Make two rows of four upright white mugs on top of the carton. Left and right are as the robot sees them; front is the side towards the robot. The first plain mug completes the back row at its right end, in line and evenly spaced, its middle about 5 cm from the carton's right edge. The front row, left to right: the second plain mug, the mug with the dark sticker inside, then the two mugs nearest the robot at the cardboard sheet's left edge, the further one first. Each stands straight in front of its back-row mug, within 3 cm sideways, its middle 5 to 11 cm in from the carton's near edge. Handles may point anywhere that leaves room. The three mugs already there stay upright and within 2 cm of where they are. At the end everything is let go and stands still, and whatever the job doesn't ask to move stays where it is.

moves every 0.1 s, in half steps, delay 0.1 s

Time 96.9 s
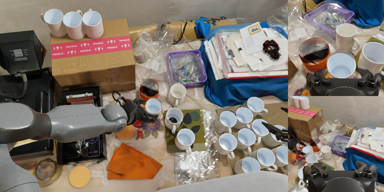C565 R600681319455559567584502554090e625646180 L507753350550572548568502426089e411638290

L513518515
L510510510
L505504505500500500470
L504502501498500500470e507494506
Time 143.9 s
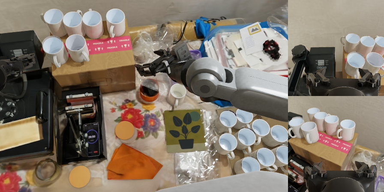C565 R496674368450562561578503562089e621628297 L400658357489563577599502513089e371602221

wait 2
R514510503498502500500e505502495
R551542509499510496500e521506478
R602584510497520493500e543512454
R652626498492526490500e563516426
R691654475488532487500e574516401
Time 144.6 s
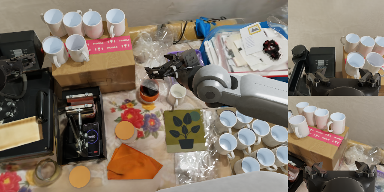C565 R513688369459564565585500553089e627630288 L400658357489563577599502513089e371602221

R715668444486536487500e577514379
R722672406484538486500e573512360
R716664370482540490500e564506346
R694646337481540494500e551496339
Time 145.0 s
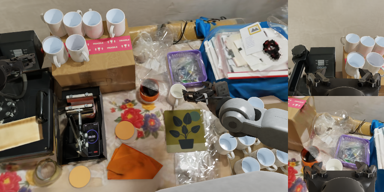C565 R553719354481571568595497530089e640631264 L400658357489563577599502513089e371602221

R666626317480538496500e534486340
R632600313480534500500e519484345
R593566334485532505500e506484358
R567542361489530506500e496482383
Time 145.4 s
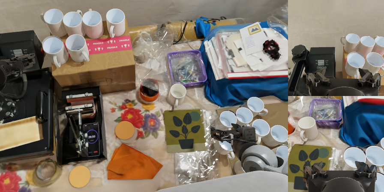C565 R580738321497578562600498507089e646629236 L400658357489563577599502513089e371602221

R542530388491522504500e492484412
R522514433495514503500e493490447
R508508471496506501500e496496479
R501502494
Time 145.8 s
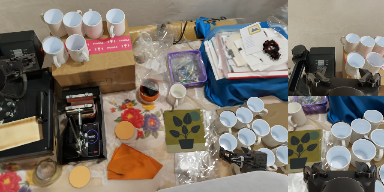C565 R585742305502581558600500496089e645627223 L400658357489563577599502513089e371602221

hold
hold
hold
R496506501500512500500
R493512503500524500500
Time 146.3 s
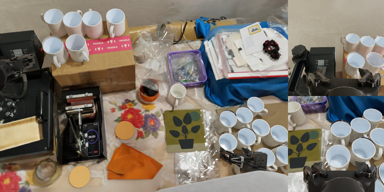C565 R586742305506581558600500491089e645628227 L400658357489563577599502513089e371602221

R478514508500524502500
R476514509500522500500
R479520512500510500500
R483526515
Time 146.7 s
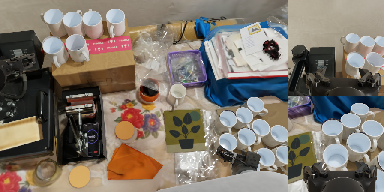C565 R583746306515581556597501474089e645632245 L400658357489563577599502513089e371602221

R498518510
R501516515
R504520519
R506520522
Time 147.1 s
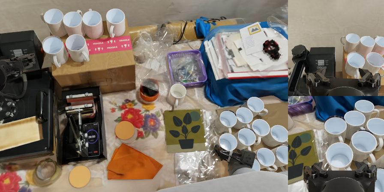C565 R583749309514581556597501474089e644632256 L400658357489563577599502513089e371602221

R506518522
R506518522
R507518524
R504514521
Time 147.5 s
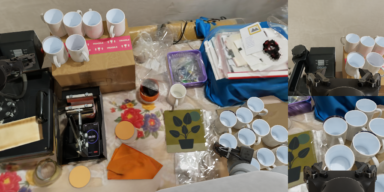C565 R584753313514582556597500475089e642631262 L400658357489563577599502513089e371602221

R504510517
R502504511502498500471
R503502505502500500471
R502502500500500500480
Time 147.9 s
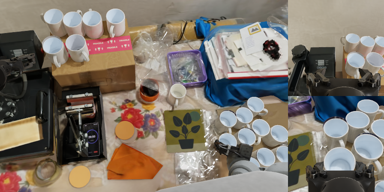C565 R584754315514581557597501475076e641631264 L400658357489563577599502513089e371602221

R502502500500500498485
R502502500500500498485
R502502500500500500485
R502490500
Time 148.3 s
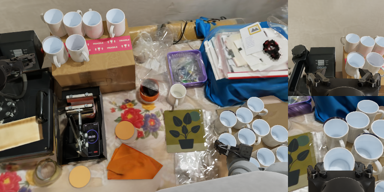C565 R584754315514581557597501475076e642632263 L400658357489563577599502513089e371602221

R502478500
R500466502
R496462507
R498462508
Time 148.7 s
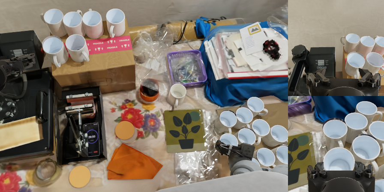C565 R585750314514582556597500476076e644632256 L400658357489563577599502513089e371602221

R498462508
R498474508
R496474507504494501490
R494468507502484500490
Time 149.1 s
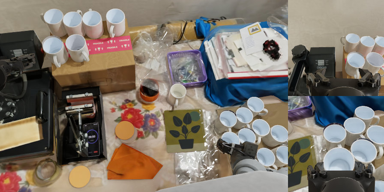C565 R585745314513582556598499478076e645632244 L400658357489563577599502513089e371602221

R497462505502484502490
R505462507504486501490
R505474505504494501490
R503474505502492500490
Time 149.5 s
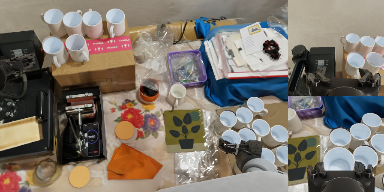C565 R585740314507581558599500489076e646632228 L400658357489563577599502513089e371602221

R495470503502484500490
R500462508504484501490
R503464505502484500490
R505472507504492501490
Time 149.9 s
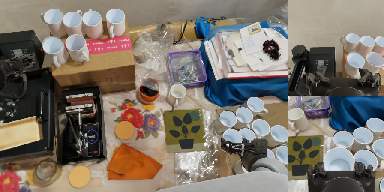C565 R584735314498582557600500503076e644631218 L400658357489563577599502513089e371602221

R505472507504492499490
R497470503502484498490
R499462506504482501490
R501462506504482501490
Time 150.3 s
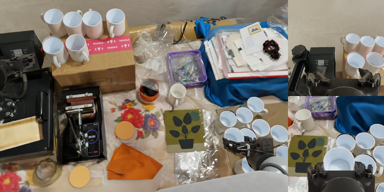C565 R584730314492582557599501513076e643629211 L400658357489563577599502513089e371602221

R505474507502492498490e496476489
R505488507e501482506
R497496505
R495494505
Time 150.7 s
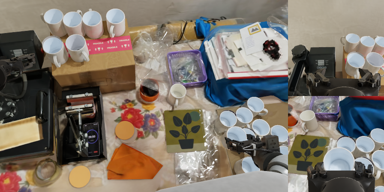C565 R585728314491582556599500516076e642626208 L400658357489563577599502513089e371602221

R494492507
R496492507
R497496505
R497498503
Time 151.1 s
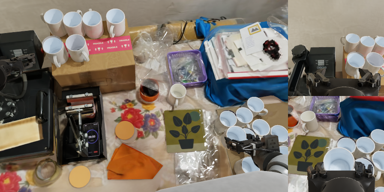C565 R585727314490581557599500516076e642626208 L400658357489563577599502513089e371602221

hold
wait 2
R498498508e501500504
R490490527504500501490e509506526
R480478557e517514557
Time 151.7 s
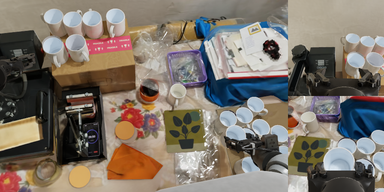C565 R583727316490581558599501516076e643627213 L400658357489563577599502513089e371602221

R468468585506498499490e522520591
R446452607510496500490e521522621
R422440614510494502490e513520642
R399426618508492502490e501518660
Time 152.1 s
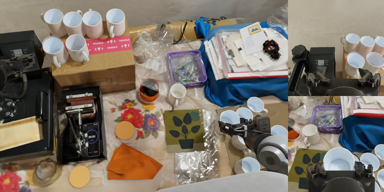C565 R575719334490579561599501516076e645630233 L400658357489563577599502513089e371602221

R380414611508490502490e486510671
R361404597507486504490e470502671
R350404572503484503490e454494666
R346402551502484500490e439486659
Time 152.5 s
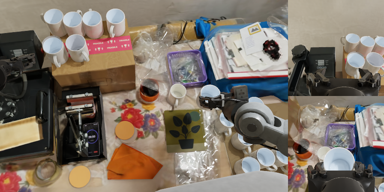C565 R551703351485578561598502521076e640631264 L400658357489563577599502513089e371602221

R349400535504482501490e431478643
R360412513502482500490e430476618
R388428499500484498490e435476594
R413444496500486498490e447480568
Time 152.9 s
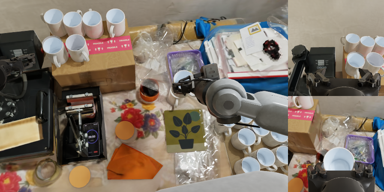C565 R525687353479578559595502531076e629628287 L400658357489563577599502513089e371602221

R447464497500492498490e467488540
R477482501e484494517
R493492505
R501496506
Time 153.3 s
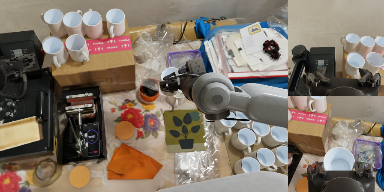C565 R518683352478579558594501534076e624625294 L400658357489563577599502513089e371602221

R503498505
R503498505
R501498504
R501498504
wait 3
R492500509e497500503
R469500528500496502490e479496522
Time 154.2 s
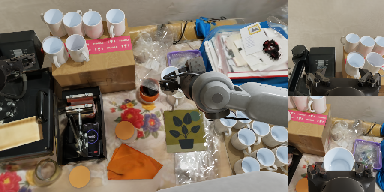C565 R518682354478579558594501534076e622625296 L400658357489563577599502513089e371602221

R439502555499494504490e454492545
R410506575499492504490e427486566
R383508588500490502490e399482579
R364508592500490500490e378480584
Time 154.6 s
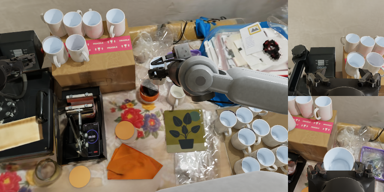C565 R503683368473578557592504539076e609623305 L400658357489563577599502513089e371602221

R348508590502488500490e361480577
R342508581504486501490e355482565
R344506569504488499490e354484551
R355502555504490499490e361486538
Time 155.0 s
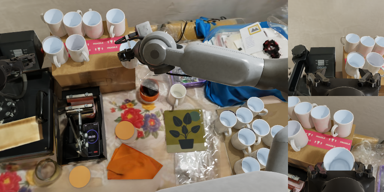C565 R474684386468577556589504546076e585620318 L400658357489563577599502513089e371602221

R371500538504490499490e378488523
R401500524504492499490e405490512
R440498514504494499490e441494506
R474500505e475498501
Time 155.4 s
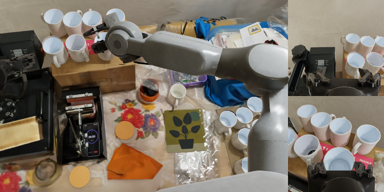C565 R454683392465575556586502551076e566618322 L400658357489563577599502513089e371602221

R496500501
hold
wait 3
R493504503
R489508506
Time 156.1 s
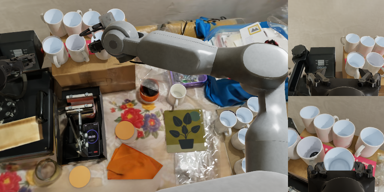C565 R453683392465575556586501551076e563617322 L400658357489563577599502513089e371602221

R486510507
R488510508e478480497
R489508506e478474495
R492500509
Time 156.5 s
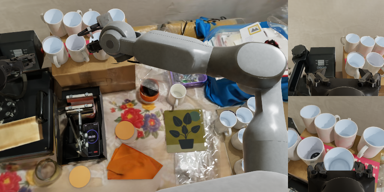C565 R450686393465575556586502551076e561616322 L400658357489563577599502513089e371602221

R494500507
R495504503
R495508503e488488497
R493510503e486486497
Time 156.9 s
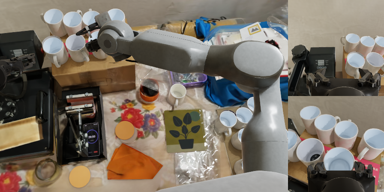C565 R449686394465575556586502551076e559614322 L400658357489563577599502513089e371602221

R495506505
R495504505
R497508503
R498510502
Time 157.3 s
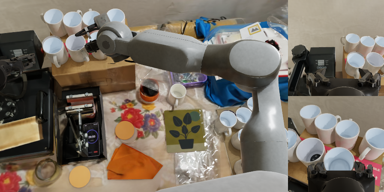C565 R449687395465575556586501551076e557613321 L400658357489563577599502513089e371602221

R500512502
R500512502e492492498
R500510500e492490498
R500506500500500498514
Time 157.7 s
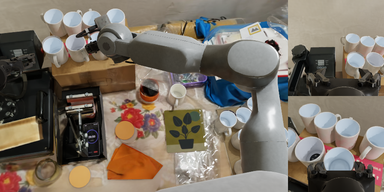C565 R448689395465575556586502551076e557613321 L400658357489563577599502513089e371602221

R500508500500500500508
R500508498500500500505
R501508496
R503510497
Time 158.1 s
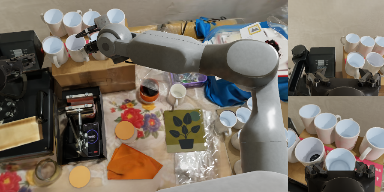C565 R448689395465574557586501551084e556612321 L400658357489563577599502513089e371602221

R502510498
R502510498
R500506498
hold
hold
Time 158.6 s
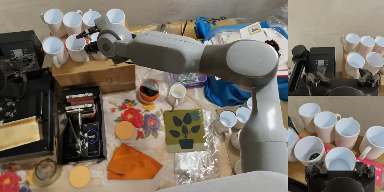C565 R448690395465575557586501551084e557612321 L400658357489563577599502513089e371602221

hold
R503492497
R504484493
R506474491
R508468490
R508466490
